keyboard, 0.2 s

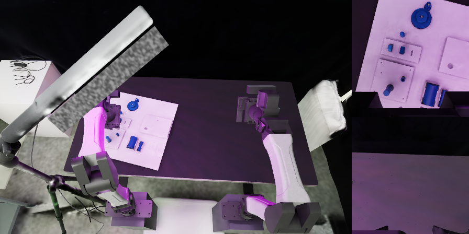R 282 759 440, 0 66 75, 100 0 -1, 73. L -290 850 429, 1 94 34, 100 -1 -1, 29. Camera 998, -2 87 50, 100 2 0

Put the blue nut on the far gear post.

L> r1 x1
